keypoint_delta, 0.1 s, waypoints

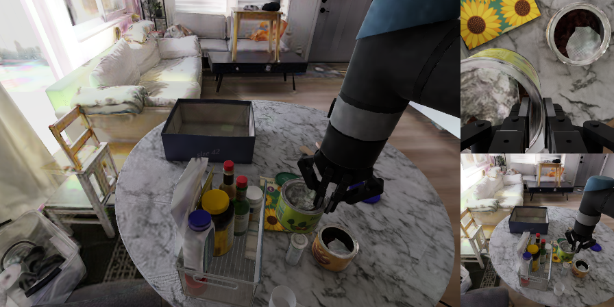R 178 309 263, 0 100 0, 87 0 -50, 9. Camera 518, 2 62 79, 100 -3 0

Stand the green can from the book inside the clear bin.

R490498501506501493492501507
